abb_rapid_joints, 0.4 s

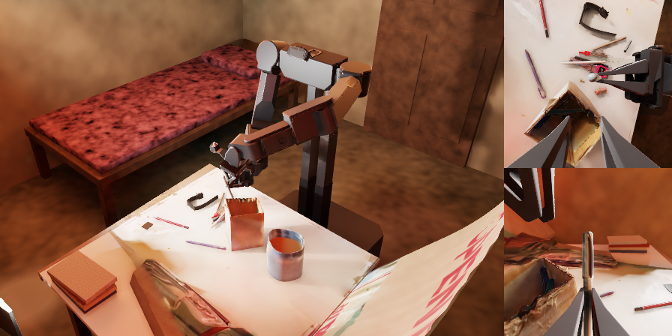R joints -18 -2 43 -83 -10 -34 6, 522 22 184, 99 16 1, 16 -99 -6, 7. L joints 93 -17 -114 50 103 -51 -59, 555 72 266, -10 -33 -94, -97 -16 16, 31. Camera 1543 1059 1255, -61 -55 -56, -67 74 0
T_ROB_R: MoveAbsJ [-17.6,-1.7,42.7,-83.2,-9.9,-34.2,5.7], vmax, fine, tool0;
T_ROB_R: g_MoveTo 7.5;
T_ROB_L: MoveAbsJ [92.9,-17.4,-113.5,49.9,103.0,-51.4,-59.0], vmax, fine, tool0;
T_ROB_L: g_MoveTo 30.5;

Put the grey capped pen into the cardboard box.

T_ROB_R: MoveAbsJ [-19.0,-1.2,44.8,-84.1,-10.8,-35.5,5.7], vmax, fine, tool0;
T_ROB_R: g_MoveTo 0.0;
T_ROB_L: MoveAbsJ [92.6,-20.2,-112.2,56.5,109.2,-40.8,-58.1], vmax, fine, tool0;
T_ROB_L: g_MoveTo 31.6;
